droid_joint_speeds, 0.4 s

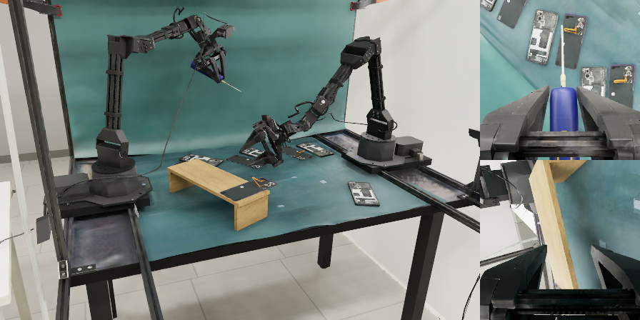R joints 8 18 32 35 -27 67, -23 60 111, 14 89 -43, -7 -42 -90, 48. L joints 40 12 -23 -24 89 86, 233 67 317, -19 -40 -89, -69 70 -17, 27. Camera -1128 477 553, 88 -31 -36, -33 -94 1

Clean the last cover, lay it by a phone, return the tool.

[0.11, 0.04, 0.26, -0.66, -0.54, 0.53, 0.31, 0.00, 0.00, 0.00, 0.00, 0.00, 0.00, 1.00]
